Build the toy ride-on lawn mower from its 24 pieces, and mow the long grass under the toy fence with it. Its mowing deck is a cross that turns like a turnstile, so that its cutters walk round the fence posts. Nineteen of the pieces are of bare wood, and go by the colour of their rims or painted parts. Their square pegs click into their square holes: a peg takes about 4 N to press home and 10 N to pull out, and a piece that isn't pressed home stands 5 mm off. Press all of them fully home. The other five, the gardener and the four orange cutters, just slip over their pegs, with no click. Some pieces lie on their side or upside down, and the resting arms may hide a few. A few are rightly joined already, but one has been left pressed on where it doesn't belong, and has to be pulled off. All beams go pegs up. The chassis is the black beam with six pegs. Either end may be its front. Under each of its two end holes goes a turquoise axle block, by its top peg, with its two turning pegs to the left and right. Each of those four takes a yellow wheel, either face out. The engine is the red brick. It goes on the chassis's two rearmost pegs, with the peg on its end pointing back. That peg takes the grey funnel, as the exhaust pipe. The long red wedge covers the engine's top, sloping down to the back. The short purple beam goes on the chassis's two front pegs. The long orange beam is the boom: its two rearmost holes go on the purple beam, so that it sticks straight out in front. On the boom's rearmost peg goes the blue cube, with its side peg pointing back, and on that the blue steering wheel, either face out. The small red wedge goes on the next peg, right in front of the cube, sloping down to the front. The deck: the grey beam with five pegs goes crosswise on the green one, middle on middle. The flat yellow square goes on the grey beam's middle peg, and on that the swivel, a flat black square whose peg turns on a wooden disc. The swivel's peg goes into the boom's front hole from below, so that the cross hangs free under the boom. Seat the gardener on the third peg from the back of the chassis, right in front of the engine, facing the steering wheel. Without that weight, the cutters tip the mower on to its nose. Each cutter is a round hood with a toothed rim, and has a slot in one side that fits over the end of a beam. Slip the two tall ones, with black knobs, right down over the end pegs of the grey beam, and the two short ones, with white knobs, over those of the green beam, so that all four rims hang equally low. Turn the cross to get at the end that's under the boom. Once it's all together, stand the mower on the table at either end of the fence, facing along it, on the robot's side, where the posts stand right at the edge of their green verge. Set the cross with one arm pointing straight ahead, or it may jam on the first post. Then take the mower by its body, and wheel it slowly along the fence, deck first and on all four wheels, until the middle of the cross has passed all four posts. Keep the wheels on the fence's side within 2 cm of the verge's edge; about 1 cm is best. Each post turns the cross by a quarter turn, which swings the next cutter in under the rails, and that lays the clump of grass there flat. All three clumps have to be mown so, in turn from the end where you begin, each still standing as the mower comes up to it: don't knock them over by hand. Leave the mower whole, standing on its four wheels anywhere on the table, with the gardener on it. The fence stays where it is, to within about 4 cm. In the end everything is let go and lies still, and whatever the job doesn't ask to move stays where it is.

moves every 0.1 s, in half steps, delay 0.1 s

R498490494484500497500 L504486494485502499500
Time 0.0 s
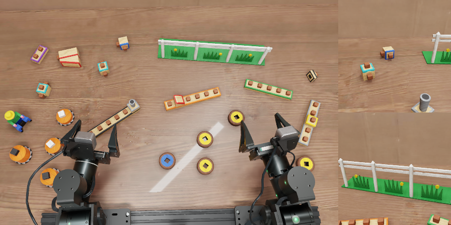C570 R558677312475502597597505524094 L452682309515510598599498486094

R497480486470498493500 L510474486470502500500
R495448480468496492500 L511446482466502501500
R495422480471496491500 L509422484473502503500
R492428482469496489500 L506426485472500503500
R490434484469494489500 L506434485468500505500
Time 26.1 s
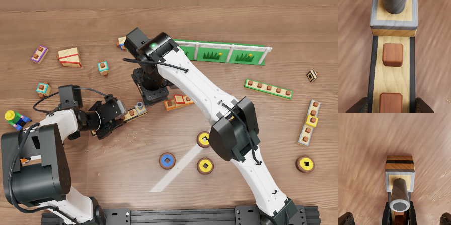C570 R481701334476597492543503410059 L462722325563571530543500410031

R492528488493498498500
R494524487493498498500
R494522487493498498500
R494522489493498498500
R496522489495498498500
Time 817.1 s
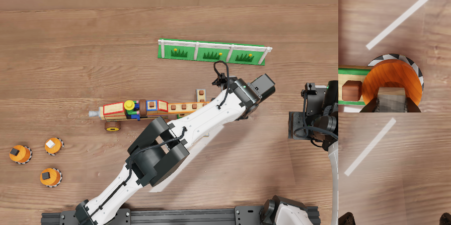C570 R589685310509593535600492495058 L542714328498597526600500506017

L488492496
L494490500
L498490501
L501494502
hold
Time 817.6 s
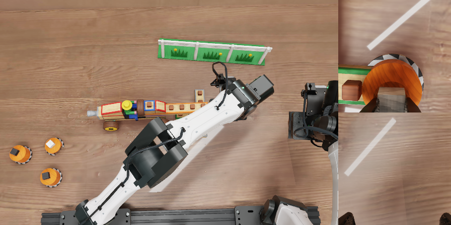C570 R589685310509593535600492495058 L541713328498596527600501506017

hold
hold
L498500501500500500528
L498500501500500500528
L500500500500500500520
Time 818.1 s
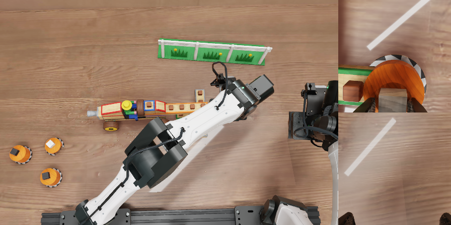C570 R589685310509593535600492495058 L541713327497596526600501506043

L501496502
L501496504
L501496502
L501496502
L501496502
L509474501503500497500
L515452499504502494500
L518434496506502492500
L518420492508502491500
L510422492504500494500
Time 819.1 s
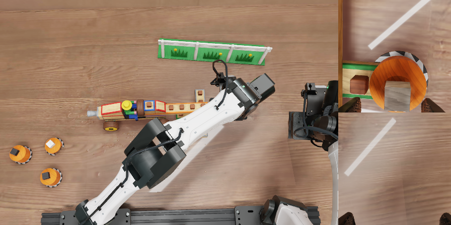C570 R589685310509593535600492495058 L540708326498596526600501506044

L500430500502498499500
L499416504
L503402508
L477408518501502496500
L445434525497504499500
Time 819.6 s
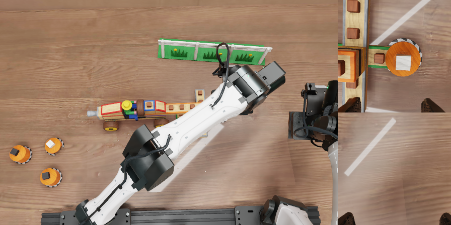C570 R589685310509593535600492495058 L539686325499596528600499506044

L420474521491508505500
L408478523492510503500
L408486514492512503500
L442496505494512500500
L443506500492514501500
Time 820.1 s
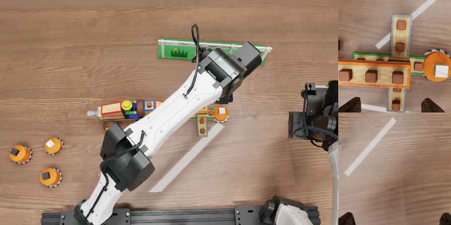C570 R589685310509593535600492495058 L521682329496597525600503505044

L436510498490514501500
L418508500490512501500
L440502504493510498500
L440502497493512498500
L436508492491512499500
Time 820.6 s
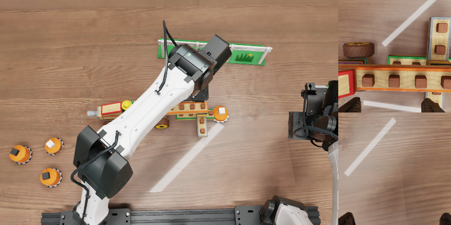C570 R589685310509593535600492495058 L508682330496597523600504500044

L421510491489512499500
L442506497493510498500
L444504491493512498500
L438508485493512498500
L422510482490510497500
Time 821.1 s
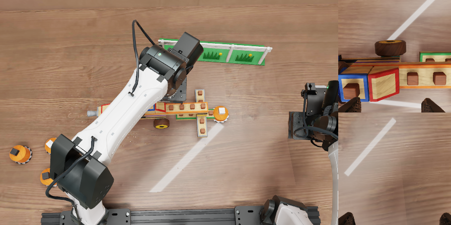C570 R589685310509593535600492495058 L493682328496598520600505497044

L444506490492510496500
L447506486494510496500
L440510480492510496500
L424510475492510496500
L448506484494510496500
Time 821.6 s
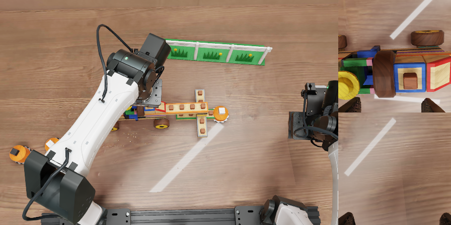C570 R589685310509593535600492495058 L477682325496598518600504496044

L451508481494510496500
L445512474494510496500
L428512468492506494500
L450508477496508495500
L454508476496508493500
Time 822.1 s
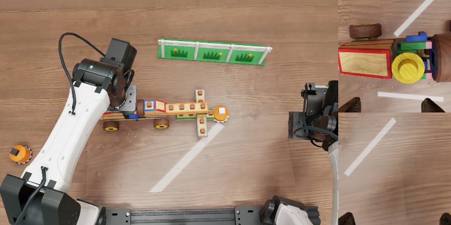C570 R589685310509593535600492495058 L463682320497598518600504496044

L447512469494508494500
L432512462494506494500
L454508471496508493500
L459510467496508493500
L453512461494506494500
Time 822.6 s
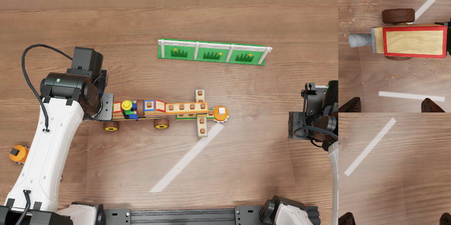C570 R589685310509593535600492495058 L451682315498598518600503496044

L439512451494502494500
L458510464496504493500
L464510462497504492500
L459514455495504491500
L446512447497500491500
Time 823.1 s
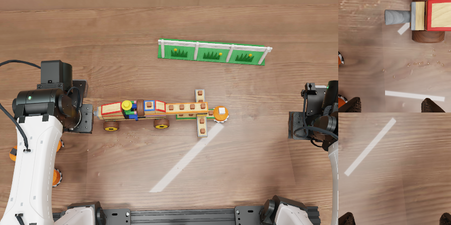C570 R589685310509593535600492495058 L439682306498598518600502501044

L466510461497504491500
L469512458497504491500
L464514451499500490500
L455512441499496492500
L473508458499502492500
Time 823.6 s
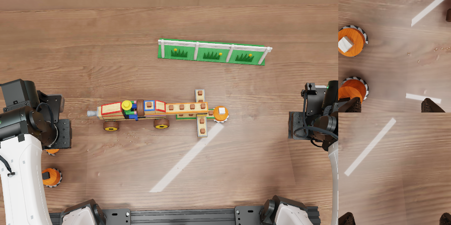C570 R589685310509593535600492495058 L427682296497598519600502509044

L475510458501502491500
L470512449503498490500
L462512439503492490500
L480508458504500492500
L481514458504500492500
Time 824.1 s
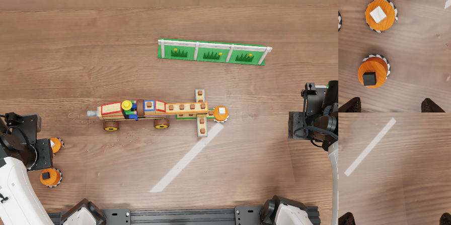C570 R589685310509593535600492495058 L417682284494598520598502519044

L478518448506496492500
L474518441506492494500
L485514461506498494500
L495528480506506494500
L503540490506506492500
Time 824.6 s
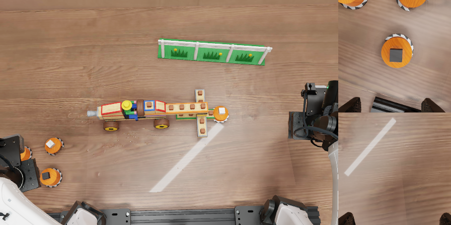C570 R589685310509593535600492495058 L411684273491597521596503528044

L502544495506506492500
L502538499506504492500
L503528503506504492500
L504524507506504492500
L506524511506504494500
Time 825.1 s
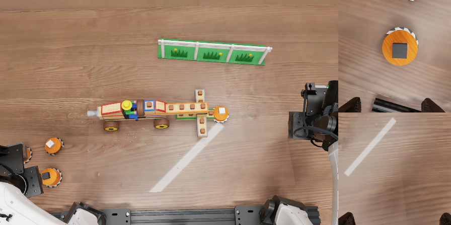C570 R589685310509593535600492495058 L411690271491597521596503528044

L506524513506504494500
L508524512506504492500
L507524515506504492500
L509522514506504492500
L508516512505504490500
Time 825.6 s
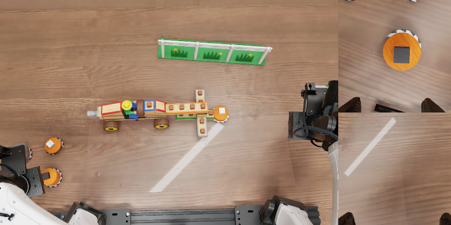C570 R589685310509593535600492495058 L410693271490597522596504528044

L508510510505502490500
L508508512506502492500
L508508512506504492500
L508510512505504490500
L507508508504502492500
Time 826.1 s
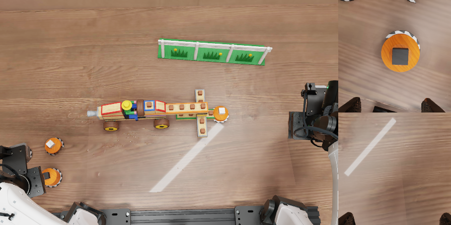C570 R589685310509593535600492495058 L411694272492597523596502527044

L504506507502502495500
L503502503
hold
hold
hold
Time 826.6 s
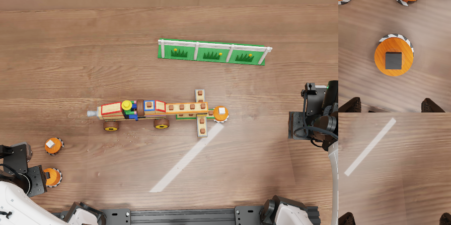C570 R589685310509593535600492495058 L411695273494597525596499527044

hold
L503530508497502497500
L503554516496504493500
L508550512495502491500
L508546506496498493500
L502540506
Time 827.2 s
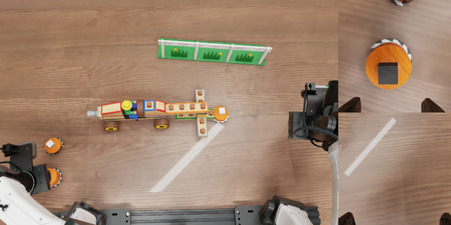C570 R589685310509593535600492495058 L412703275498597524597496524044

L503538503497494499500
L504534501496494499500
L503528501496496499500
L500524500
L497520499496496501500
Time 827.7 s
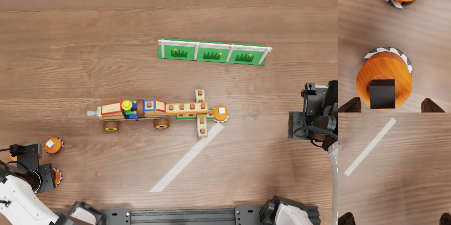C570 R589685310509593535600492495058 L412710277498597524597496524044

L497518499
L499512498
L501506496496496499500
L492500496497494503500
L485496499498494507500
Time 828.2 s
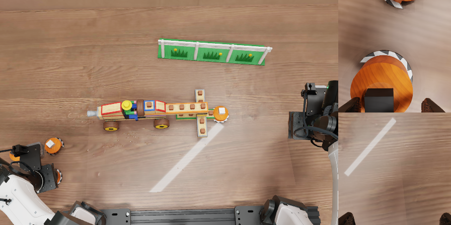C570 R589685310509593535600492495058 L412712277498597525597496525044

L483494499500494506500
L486496496498494507494
L489496498498494505494
L490496497498496505500
L492496494497494503500
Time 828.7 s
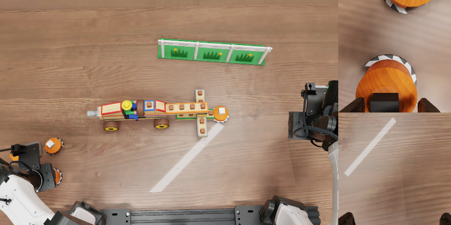C570 R589685310509593535600492495058 L411712278496597526597497525039

L492496494497496503500
L492496494497496503500
L492496496497496503494
L493496498499496503494
L496496499
L496496501
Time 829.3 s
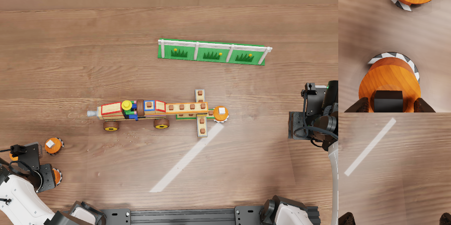C570 R589685310509593535600492495058 L411712277495597524596498527033

L496496501
L496496501
L497496503501502502494
L497496503501502502494
L497496503
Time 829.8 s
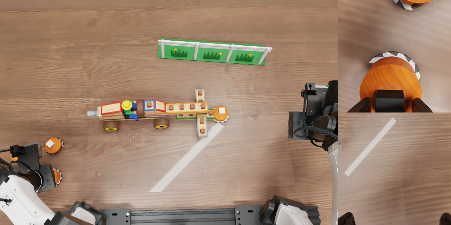C570 R589685310509593535600492495058 L411712277495597524596498527028

L496496501
L496496501
L497496503
L499496503501500502473
L498498501501500502473
L503504497499500498484
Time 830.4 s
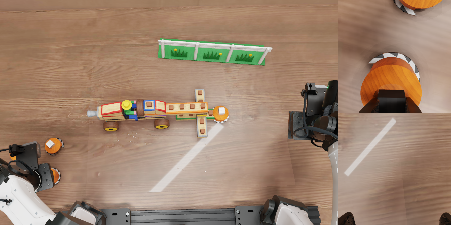C570 R589685310509593535600492495058 L410711277493597525596500527017

L503506497499500498484
L504506499499500498484
L506506498
L506506498
L504506499
L503506497
L503506497
L506506498
L506506498
L504504499
hold
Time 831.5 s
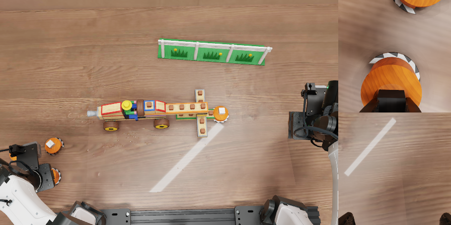C570 R589685310509593535600492495058 L410712277494597524596499527017

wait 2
L495482504501500502490
L490464508504500505490
L487444506504500507490
L482424510505500509490
L484402510505500509490
L492392507504500505490
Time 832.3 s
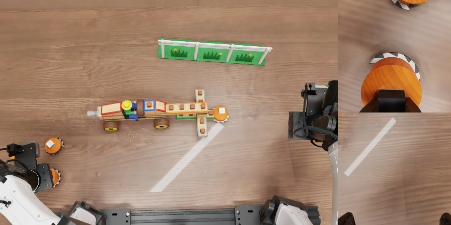C570 R589685310509593535600492495058 L411704276496597523596497527017

L488370508504500507490
L485354511507500508490
L489348523508506510490
L500354530508514510490
L518398547507528508490
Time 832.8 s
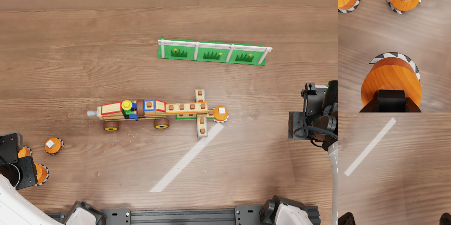C570 R589685310509593535600492495058 L412678277497597522597497524017

L533436561507538508490
L551468563505544502490
L555478562505546502490
L558480558505546502490
L562480559505546502490
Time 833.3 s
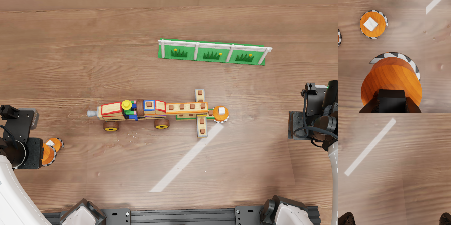C570 R589685310509593535600492495058 L422673289503597523600499492017

L566478558507544502490
L566478558508544504490
L543478545508528504490
L544478542508528504490
L553478545510532503490
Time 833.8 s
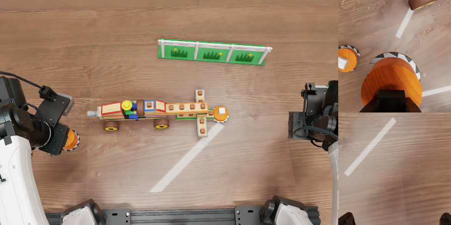C570 R589685310509593535600492495058 L435673298510597521593498463017

L548478541510526503490
L551478540507526502490
L561478543509530501490
L556478540509528501490
L559480537509528501490
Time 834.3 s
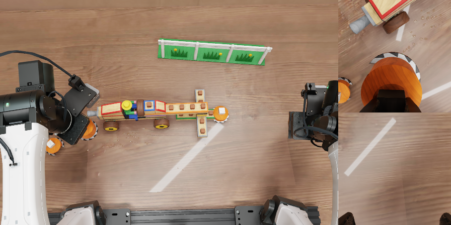C570 R589685310509593535600492495058 L447672305515597519582499442017

L568478538509530501490
L567478536509528501490
L569478536508528499490
L573478534508528499490
L577478535508528499490
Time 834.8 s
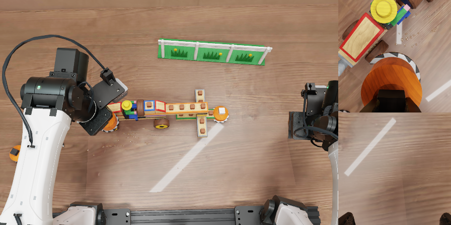C570 R589685310509593535600492495058 L462672311519597516567499425017

L582480529508528499490
L585480526508528499490
L587478525508528499490
L560478522508518499490
L560478520509516497490
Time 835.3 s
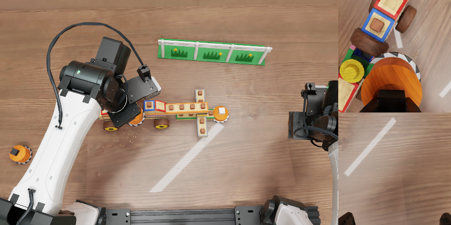C570 R589685310509593535600492495058 L478672315523597512549499413017

L569478517509520497490
L588478517509524497490
L566482514506518498490
L565482510506516498490
L573478509508518497490
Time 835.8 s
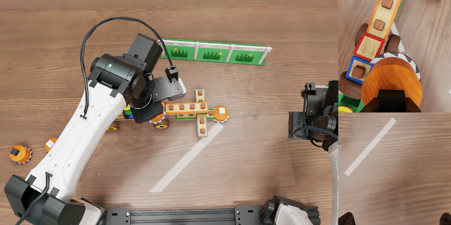C570 R589685310509593535600492495058 L491672316524596510536500407017

L590478503508522497490
L565482503506516498490
L563484500506514498490
L571482499505516496490
L589480493505520496490
